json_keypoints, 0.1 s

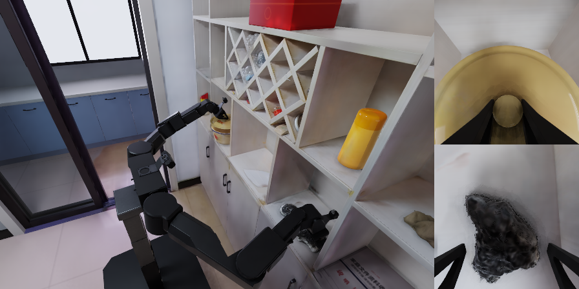R 671 -485 -378, 38 -8 -92, -20 -98 0, 99. L 736 397 -237, 75 -13 -65, -17 -99 1, 32. Base. Camera 62 -751 440, 38 73 -56, 89 -47 0
{"right": {"points": [624.8, -476.0, -267.1, 682.6, -426.7, -377.4, 658.9, -543.5, -377.6]}, "left": {"points": [646.4, 412.9, -158.6, 731.8, 371.3, -236.3, 740.6, 422.2, -236.8]}, "base": [0.0, 0.0, 0.000]}

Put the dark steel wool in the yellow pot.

{"right": {"points": [625.3, -476.1, -267.2, 684.3, -426.7, -377.0, 660.5, -543.9, -377.4]}, "left": {"points": [646.4, 412.9, -158.7, 733.5, 381.2, -236.5, 738.9, 412.5, -236.8]}}
